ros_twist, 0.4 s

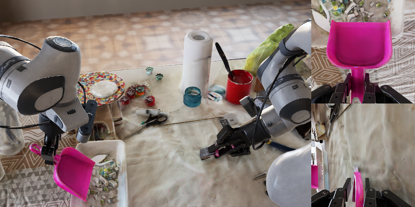R 435 -237 23, 12 78 -61, -5 -61 -79, 29. L 390 231 135, 4 23 -97, -98 21 0, 27. Camera -349 82 887, 76 -13 -63, -17 -99 0

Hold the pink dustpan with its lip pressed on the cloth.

right_twist: {linear: {x: 0.001, y: 0.001, z: 0.002}, angular: {x: 0.01, y: -0.01, z: 0.00}}
right_gripper: {position: 0.030}
left_twist: {linear: {x: 0.000, y: 0.000, z: 0.000}, angular: {x: 0.00, y: 0.00, z: 0.00}}
left_gripper: {position: 0.000}
